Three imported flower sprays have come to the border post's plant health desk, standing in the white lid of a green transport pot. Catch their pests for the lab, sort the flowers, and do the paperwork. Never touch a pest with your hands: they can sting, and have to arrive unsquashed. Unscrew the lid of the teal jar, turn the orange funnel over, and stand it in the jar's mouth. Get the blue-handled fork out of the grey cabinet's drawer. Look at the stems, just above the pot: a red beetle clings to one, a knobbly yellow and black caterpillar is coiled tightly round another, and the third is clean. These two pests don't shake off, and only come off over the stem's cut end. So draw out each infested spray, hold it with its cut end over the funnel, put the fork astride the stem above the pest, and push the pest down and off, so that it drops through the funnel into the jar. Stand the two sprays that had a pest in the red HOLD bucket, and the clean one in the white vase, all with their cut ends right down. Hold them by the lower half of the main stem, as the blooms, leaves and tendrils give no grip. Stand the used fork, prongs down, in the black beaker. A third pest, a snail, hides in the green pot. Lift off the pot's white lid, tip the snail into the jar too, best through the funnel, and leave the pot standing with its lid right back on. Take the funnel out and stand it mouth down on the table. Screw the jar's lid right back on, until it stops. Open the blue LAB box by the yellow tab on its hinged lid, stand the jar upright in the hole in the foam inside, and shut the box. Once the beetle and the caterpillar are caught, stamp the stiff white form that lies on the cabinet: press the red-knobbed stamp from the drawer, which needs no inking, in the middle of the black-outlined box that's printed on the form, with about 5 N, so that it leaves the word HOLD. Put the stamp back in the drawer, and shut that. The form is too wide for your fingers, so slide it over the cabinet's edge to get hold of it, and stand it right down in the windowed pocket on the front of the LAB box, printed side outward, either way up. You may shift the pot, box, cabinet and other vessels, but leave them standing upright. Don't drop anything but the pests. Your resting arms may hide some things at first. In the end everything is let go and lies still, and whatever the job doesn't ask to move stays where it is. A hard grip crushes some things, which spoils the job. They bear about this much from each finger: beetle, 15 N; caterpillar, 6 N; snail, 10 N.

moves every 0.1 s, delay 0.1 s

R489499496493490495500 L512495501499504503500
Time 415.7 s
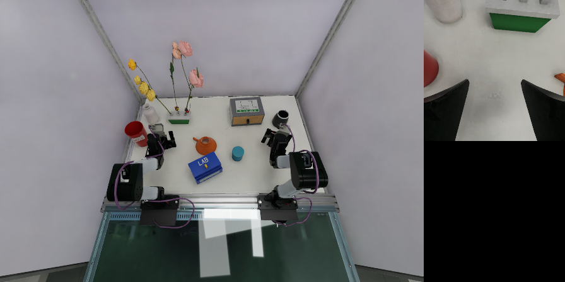C560 R590725386524534591405489530087 L428721383496541591600494507087

R477498492486481490500 L524491501497508505500
R473497487479471486500 L548487499494522507500
R472492487477465484500 L563479501494532509500
R473495485475460484500 L565477501493540509500
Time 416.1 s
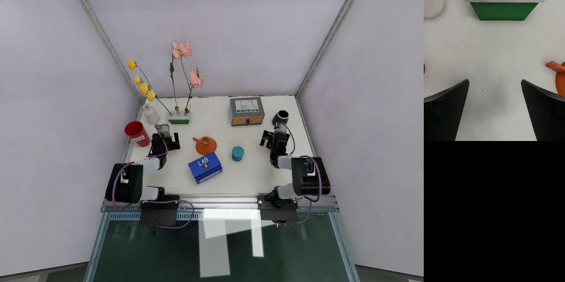C560 R585725383514544589401499516087 L437723381505547588600498496087

R474504479472456484500 L565484497491544510500
R473512473471452488500 L560490492490546510500
R473513471473450491500 L559495489490548510500
R471510470477447497500 L559496487491550508500
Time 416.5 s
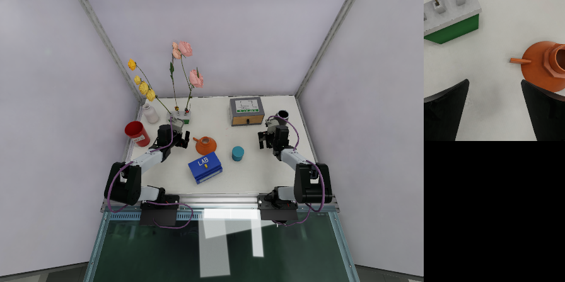C560 R578724380488563577404511476087 L455717382533554577590505458087

R469509469480445502500 L560494486493552505500
R467505467485445509500 L560491486495552502500
R465500467490445515500 L561489485496553499500
R463496465496447524500 L563488483497553496500
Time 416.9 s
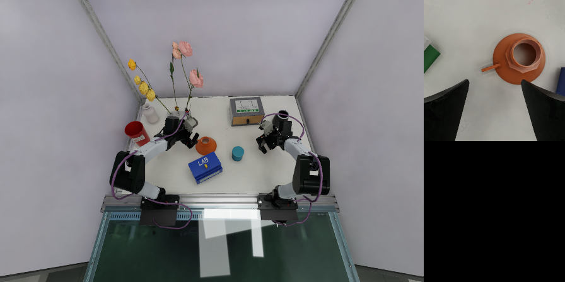C560 R572727374458576550425502434087 L471716381559563551562506422087

R461492465501450530500 L564486481497553493500
R458491458506457539500 L567485478497552489500
R455489453510464545500 L570483476497552486500
R452485458516475549500 L568482475497545485500
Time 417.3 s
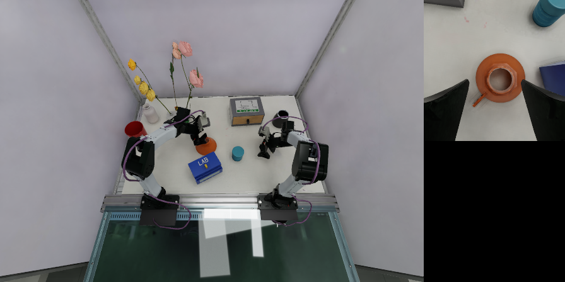C560 R565730365426563522462487409087 L490714380577561517519503402087

R451483467521486551500 L563482475496539485500
R453480478522494544500 L550482476495529487500
R458478490522500536500 L540482480495521488500
R467478502517503524500 L523486483495513491500
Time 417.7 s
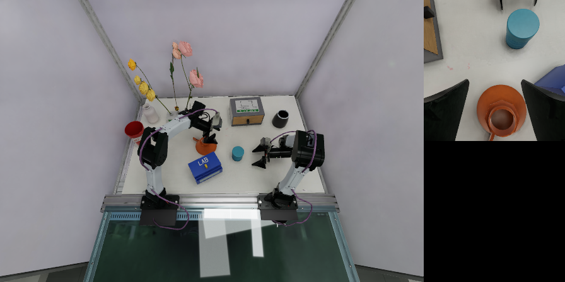C560 R553732354404527512484488402087 L508711377583554488484503401087

R474482509513502517500 L512488486495508493500
R484482513509502511500 L506489490496505495500
R492481514507502509500 L505489492496504495500
R495483509503502508500 L505490493497503496500
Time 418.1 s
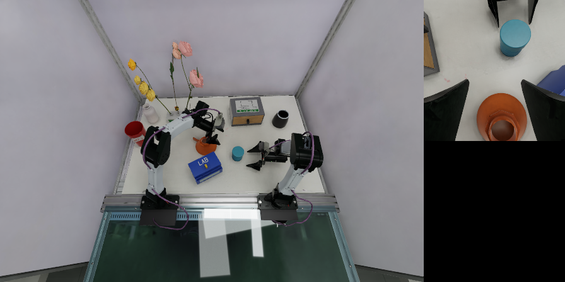C560 R546731353402514516484498401087 L511711374584551482478502402087

R495485504501500507500 L505489493497503496500
R497487503499500506500 L503490496497502496500
R498489503499500504500 L500490498498501497500
R498489501499500504500 L500490498498501497500
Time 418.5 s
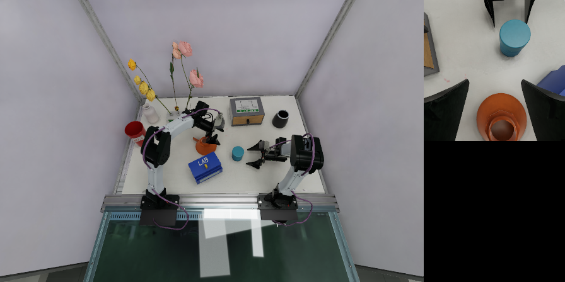C560 R547731356402513518482500402087 L511711374584551482478502403087

R498489501499499504500 L501490497498501497500
R498489500499499504500 L502490496498501497500
R498489500499499504500 L502491496498502497500
R498490500499499504500 L502491496498502497500
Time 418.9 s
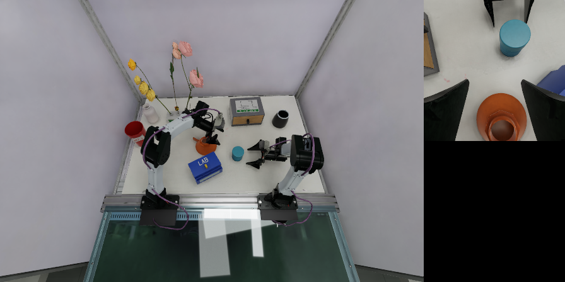C560 R547731356402513518482500402087 L511711374584551482478502403087

R498490500500500504500 L502491496498502497500
R498490501500500504500 L502491496498502497500
R498490501500500504500 L502491496498502497500
R497491499499499504500 L502490496498501497500
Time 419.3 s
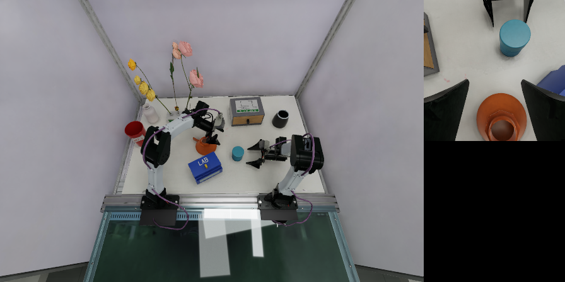C560 R547730357402513518482501402087 L511711374584551482478502403087

R497491497498499505500 L502491496498501497500
R497491497498499505500 L502491496498501497500
R497491497498499505500 L502491496498502497500
R497491498499499504500 L502491496498502497500
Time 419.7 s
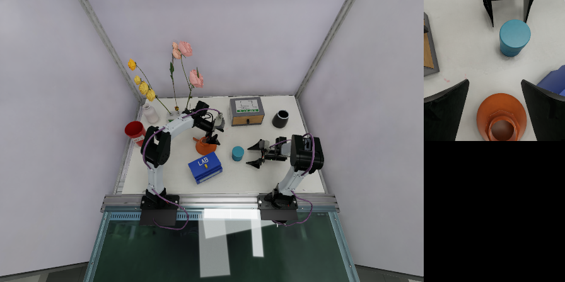C560 R547730356402513518482500402087 L511711374584551482478502403087

R497490498499499504500 L502491496498502497500
R497490499499500504500 L502491496498502497500
R497490499499500505500 L502490496498501497500
R497491498499499504500 L502491496498501497500
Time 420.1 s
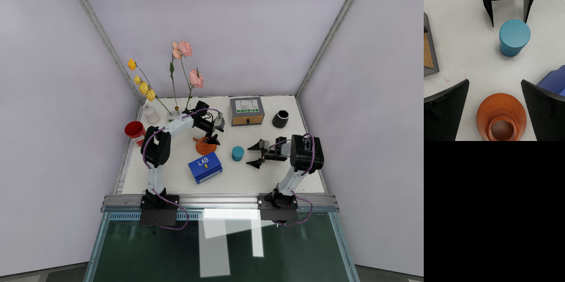C560 R547730357403513518482500402087 L511711374584551482478502403087

R497490497499499504500 L502491496498501497500
R497490497499499504500 L502491496498502497500
R497490498499499504500 L502491496498502497500
R498490498499499504500 L502490496498502497500
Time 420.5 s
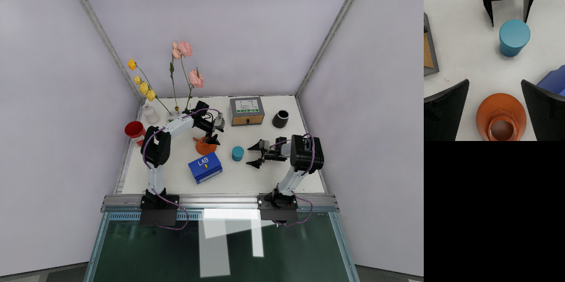C560 R547731356403513518482500402087 L511711374584551482478502403087

R497490498499499504500 L503490497498501497500
R497490499499499504500 L503490497499501497500
R498489500500499504500 L503490497499501497500
R498489500500499504500 L503490497499502496500
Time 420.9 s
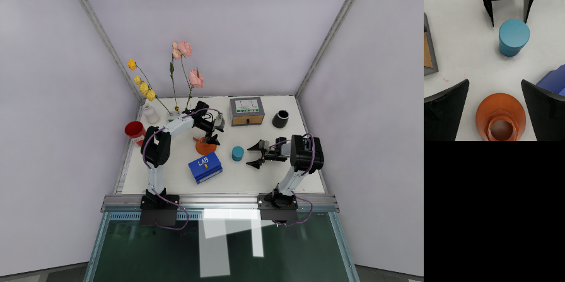C560 R547731356402513518482499402087 L511711374584551482478502402087

R498489500500499504500 L502490497499501496500
R498490501500499504500 L503490497499501496500
R498490501500500504500 L503490497499501497500
R498490501500500504500 L503490497499502497500
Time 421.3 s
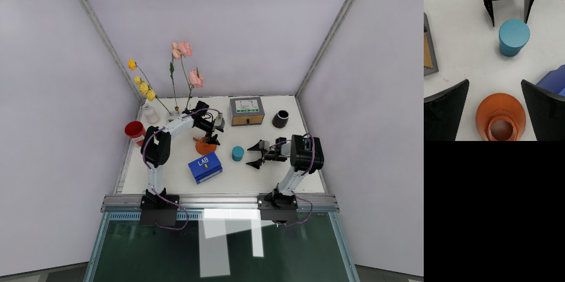C560 R547731356402513518482500402087 L511711374584551482478502402087

R498490501500500504500 L503490497499502497500
R497490499499499504500 L502490497499501497500
R497490498498499505500 L502490497498501497500
R497490497498499505500 L502490497499501497500
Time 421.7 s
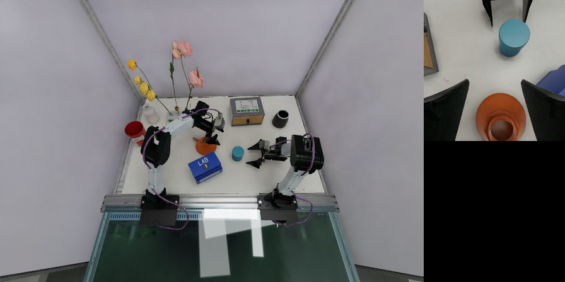C560 R547731357403513518482501402087 L511711374584551482478502402087

R497490498498499504500 L503490497499502497500
R498490499499499504500 L503490497499502497500
R498490499499499504500 L503490497499501497500
R498490500500499504500 L503490497498501497500
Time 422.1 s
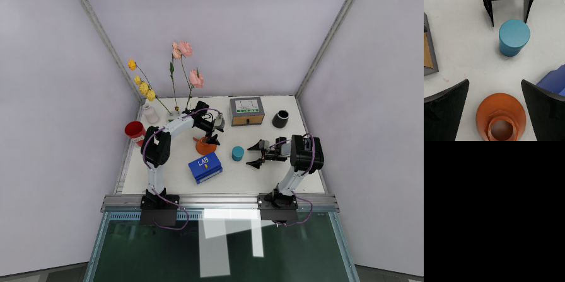C560 R547731356402513518482500402087 L511711374584551482478502402087

R498490500500500504500 L503490497498501497500
R498490500499500504500 L502490497499501497500
R498491501499500504500 L502490497499501497500
R497491499499500504500 L502490497499502497500
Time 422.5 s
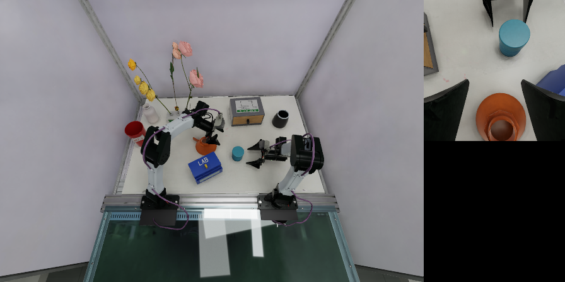C560 R547730356402513518482500402087 L511711374584551482478502402087

R497491498499499504500 L503490497499502497500
R497491497499499505500 L503490497499502497500
R497490497498499504500 L503490497499501497500
R497490497499499504500 L502490497499501497500
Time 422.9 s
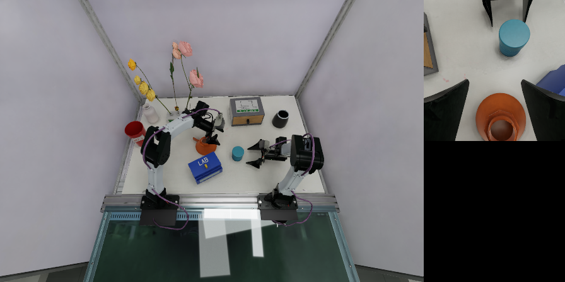C560 R547731357403513518482500402087 L511711374584551482478502402087

R497490498499499504500 L502490497499501497500
R497490498499499504500 L502490497499501497500
R497490498499499504500 L503490497499502496500
R497490498499499504500 L503490497499502497500
R497490498499499504500 L503490497499502497500
R498490499500499504500 L503490497499501497500
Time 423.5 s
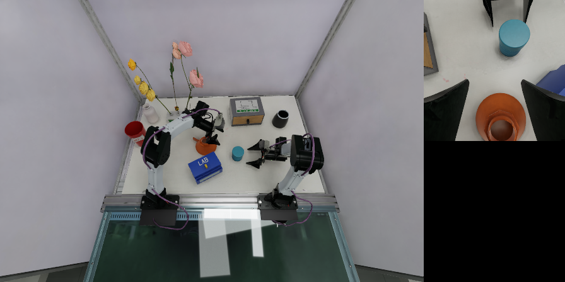C560 R547731356402513518482499402087 L511711374584551482478502402087

R498491500501499504500 L503490497499501497500
R498492502502500503500 L503490497499501497500
R499494501 L502490497499501497500
R499495501 L502490498499501497500
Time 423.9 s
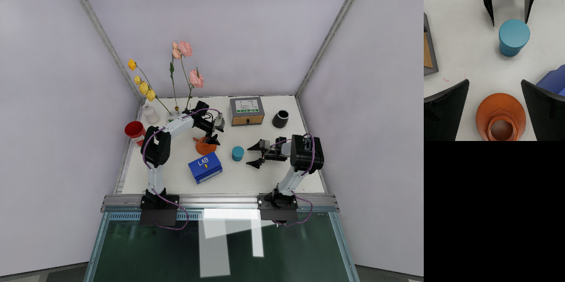C560 R546729356402511518482499402087 L511711374584551482478502402087

R499496499 L502490498499501497500
R498497498 L502490497499501497500
R498498497 L503490497499502497500
R498498497 L503491497499502497500
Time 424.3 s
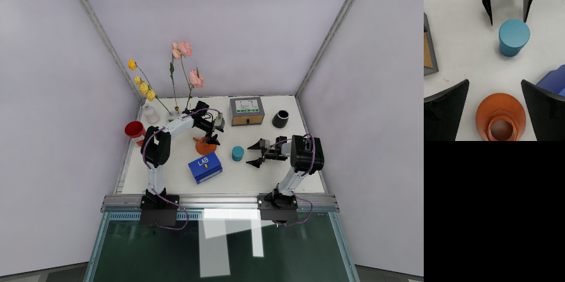C560 R546729357402511518482500402087 L511711374584551482478502402087

R498498497 L503490497499502497500
R498498497 L503491497499501497500
R498498497 L502491497499501497500
R493499496499498503500 L502491497499501497500
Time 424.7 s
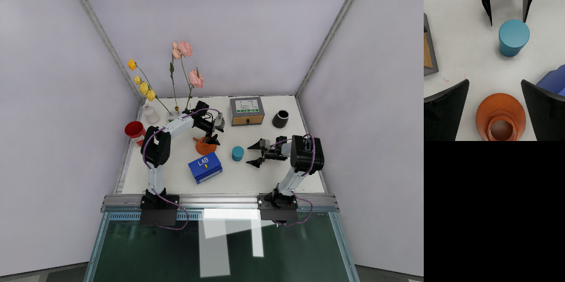C560 R547729357402511518482500402087 L511711374584551482478502403087

R487500495498497504500 L502491498499501497500
R484507496497498502500 L503491497499501497500
R484514499496501499500 L503491497499501497500
R484511507498502498500 L503491497499501497500
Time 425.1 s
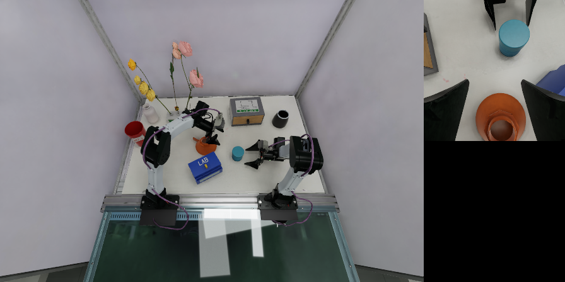C560 R543730354402510515484496401087 L511711374584551482478502403087

R484508515501504498500 L502491498499501497500
R482509517501505498500 L502491498499501497500
R481510516501505498500 L502491498499501497500
R480508522504506498500 L502492498499501497500
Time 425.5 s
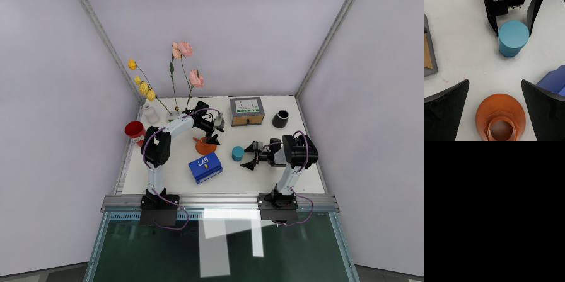C560 R537734354401510513487494401087 L512711374584551481477501403087

R479506528507506499500 L502492498
R487505524505507499500 L502492498
R494504521502508499500 L501492499
R500503515500509498465 L501493499
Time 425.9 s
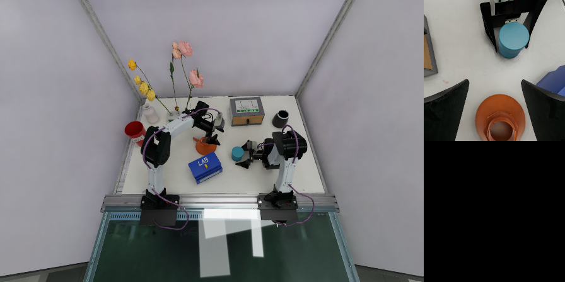C560 R531735357401509511489499401087 L512710374584550481477501403087

R502503513500508498465 L501493499
R501504510500507498475 L501493499
R501504509500506499489 L501493499
R501504509500506499489 L501493499
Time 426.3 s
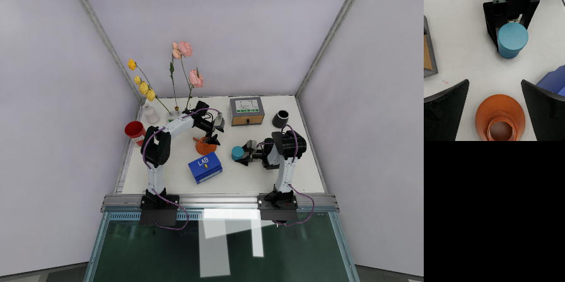C560 R531735359401510514486499401063 L512710374584550481477501403087

R501504508500505499489 L501493499
R502504508500505498490 L501494500
R502504508500505498490 L500494500
R502501502500504499490 L500495501
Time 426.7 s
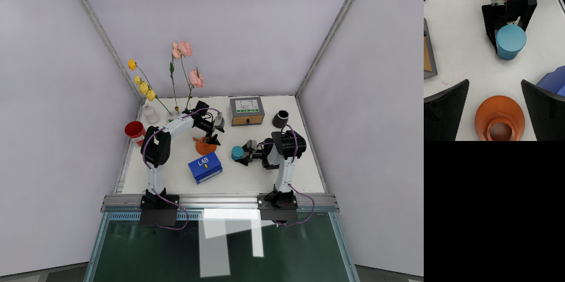C560 R531735359401509514486499401063 L512710373585549480477501403087

R503498496499504500490 L500495501
R503498496499504500490 L500495501
R503499497499504500490 L500495501
R496495508500500499490 L500495501
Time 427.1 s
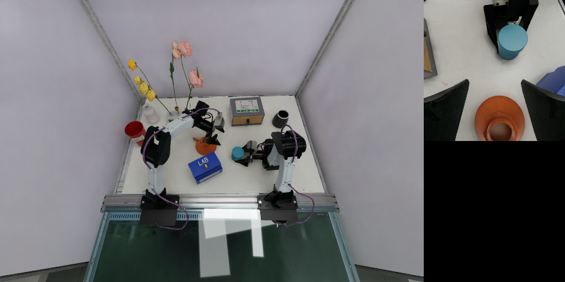C560 R531735358401509514486499401063 L512710373585549480476501403087

R488491516501495499490 L500496501
R482493521500492499490 L502499503500508497500
R478497521500490500490 L504502505499516494500
R478500517499489500490 L505512507499522494500
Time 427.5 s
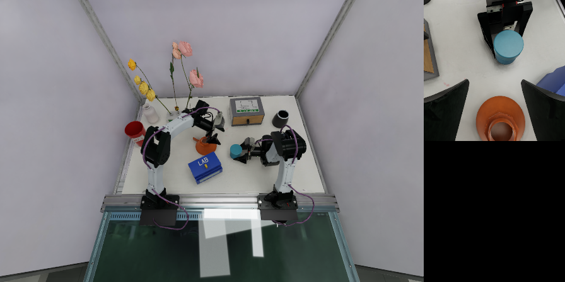C560 R527734363401510509491498400063 L513707374585547478474503403087

R479502514499489500490 L500533502497524498500
R479504515499489500490 L493539489493518502500
R479506514499488500490 L491530482493512503500
R480509512498489500490 L490515481494506503500
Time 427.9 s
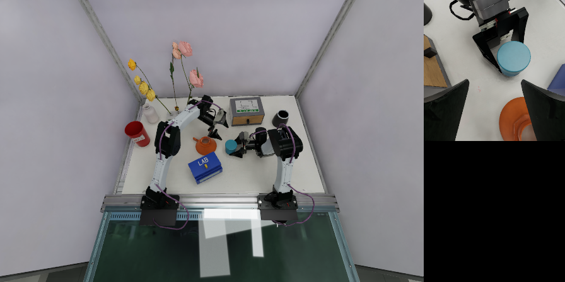C560 R521732369400510499501499400063 L516711380582544464457507410087

R482510510498489500490 L494506488496503501500
R488510504498493500490 L496505492497502501500
R494508499498495501490 L497505493497502500500
R498506496499497501490 L495511493498502504500
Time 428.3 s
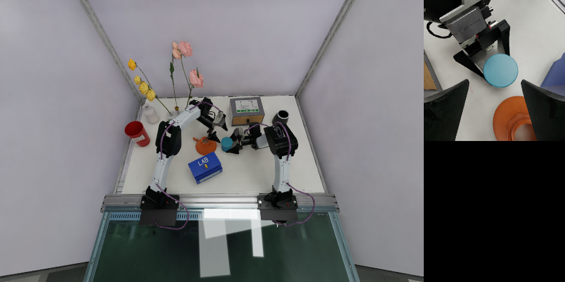C560 R516734373401510490510498400063 L514712377580545461454505411087

R499504497 L494517492499502507500
R501500498502500501490 L494516493499501507500
R502497499503501501490 L494516494499501506500
R502497499503501501490 L493516494499501506500
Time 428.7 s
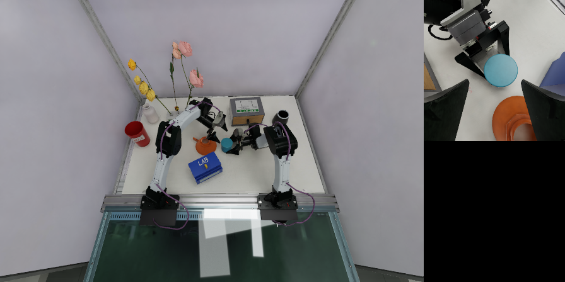C560 R516735372401510489510496401063 L514712377580545460453505412087

R502497500 L493516494499501506500
R502496501 L494516494499501506500
R501496501 L494516494499501506500
R501496501 L494516494499501506500
R501496501 L494516494499501506500
R502496501 L494516494499501506500
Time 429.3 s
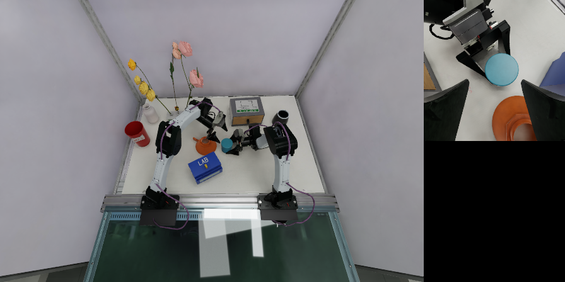C560 R516735372401510489510497401063 L514712377580545460453505412087

R502496501 L494514495499501505500
R501496501 L495510497500501504500
R501496501 L497506498
R501496501 L498504498
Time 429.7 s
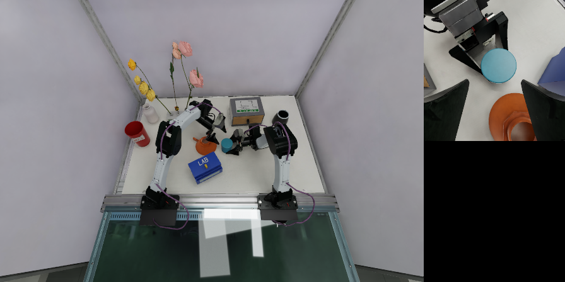C560 R516735372401510489510497401063 L513715376578548460453503412087

R502496501 L499503497
R501496501 L499503497
R501496501 L499503497
R501496501 L499503497
R501496501 L499503497
R502496502 L499503497
R501496501 L500502497
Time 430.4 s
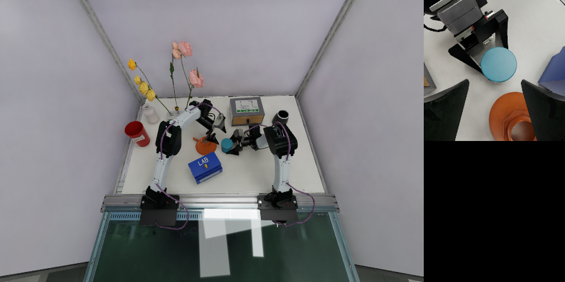C560 R516735372401510489510497401063 L512716376578549460453503412087

R501496501 L500502497
R501496501 L500501498
R502496502 L500501498
R502496502
R501496501
R501496501
R501496501
R501496501
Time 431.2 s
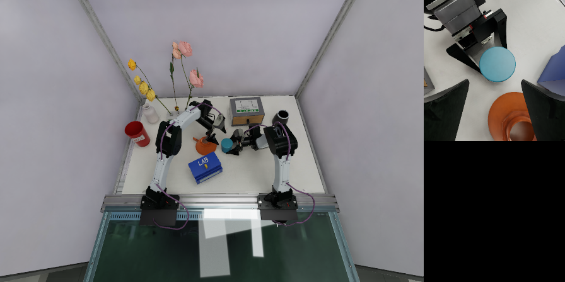C560 R516735372401510489510497401063 L512716376577549460453502412087

R501496501
R501496501
R501496501
R502496501
R502496502
R501496501 L507506498500504500500
R501496501 L513511496500509500500
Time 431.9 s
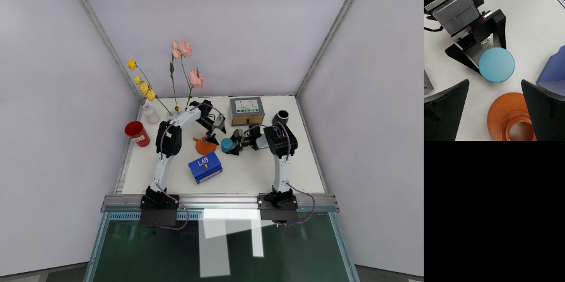C560 R516735372401510489510497401063 L512716375577549459452502412087

R501496501 L518516493500511500500
R502496502 L518519490499511500500
R501496501 L514514485499507500500
R501496501 L514505488501503499500
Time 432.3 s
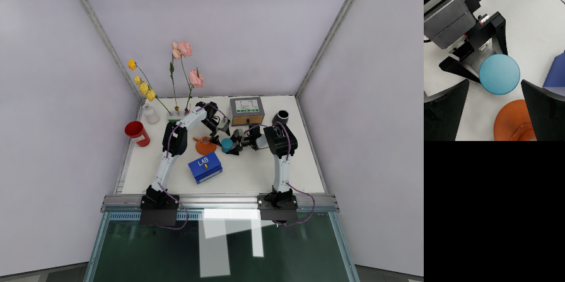C560 R516735372401510489510497401063 L518721373573549452444502417087

R501496501 L509499494
R501496502 L506497499
R501496502 L506496499
R501496502 L506496499
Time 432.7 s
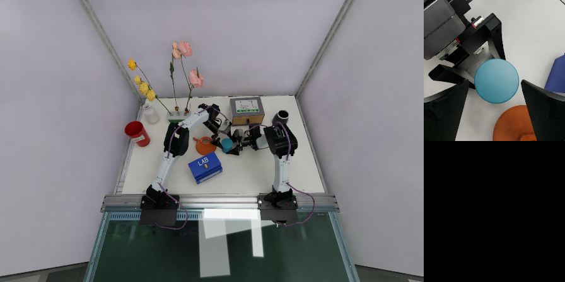C560 R516735372401510489510496401063 L519722371572549450442502418087

R501496502 L505496499501500499469
R501496502 L505496498501500499469
R501496502 L504496498501500499478
R500496501 L506495501502499498490
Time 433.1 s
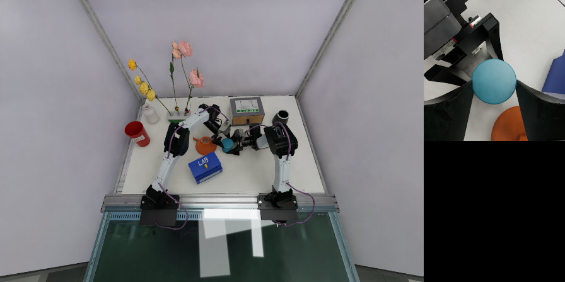C560 R516735372401510490510497401063 L519723371571549450442500418067

R499496501 L506495501502499497490
R499497501 L505495501502499498490
R499496501 L505495502502493498490
R499496502 L506494503501486497490
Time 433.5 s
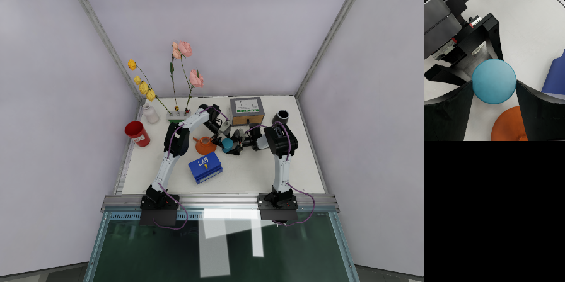C560 R516735372401510490510497401063 L519723370571549450442500418067

R499496502 L506493503501479496490
R500496503 L509492505500475495490
R501496505 L511491508500471496490
R501496507 L513491511500468496490
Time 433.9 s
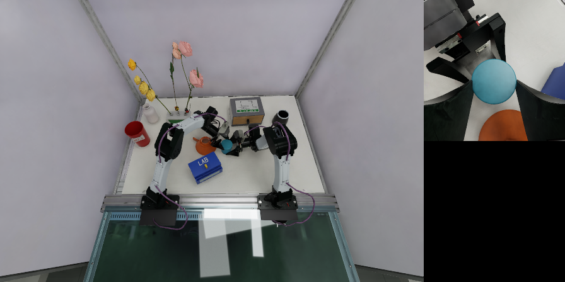C560 R515735370401509488512497401063 L518723369579549463458501409067

R502496508 L513491512501463496490
R502496508 L513491512500460496490
R502496508 L513491512500457496490
R501496508 L512491513499456496490
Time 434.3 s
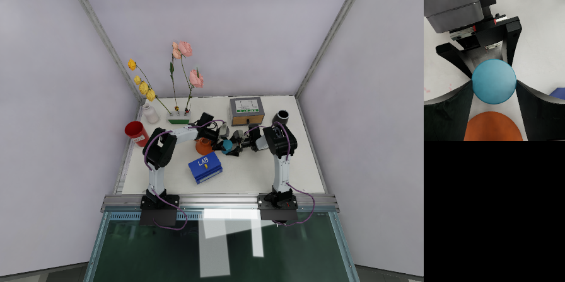C560 R515735370401509488512497401063 L519723369587549491489501401067

R501496508 L512490513500455496490
R500496507 L510491513500454495490
R499496506 L508491512500454494490
R499496506 L506491510500454493490
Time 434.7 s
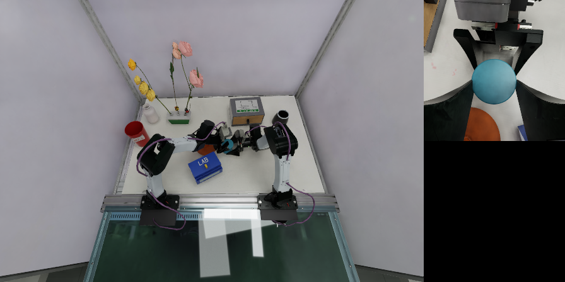C560 R517735371401509489510497401063 L520722370583550526529501404067

R498496505 L506488511500454493490
R497496504 L507485512500454493490
R496496503 L505491510499459494490
R495496502 L503496509499464495490
